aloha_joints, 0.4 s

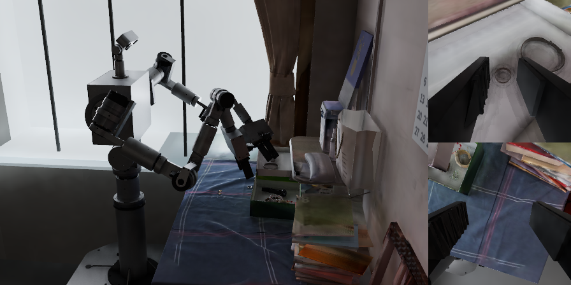R joints 152 -70 -79 -95 32 134 8, 467 -290 277, 33 11 -94, 33 -94 0, 71. L joints 21 93 -41 -72 -25 65 -43, 565 -30 230, 58 -46 -67, -62 -78 0, 31. Camera 512 -1773 921, -10 93 -34, 99 11 0
[0.366, 1.620, -0.721, -1.253, -0.441, 1.141, -0.745, 0.43, 2.658, -1.229, -1.377, -1.653, 0.561, 2.346, 0.147, 0.98]

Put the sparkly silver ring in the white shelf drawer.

[0.362, 1.583, -0.757, -1.481, -0.454, 1.383, -0.825, 0.42, 2.659, -1.224, -1.371, -1.652, 0.566, 2.344, 0.141, 0.97]
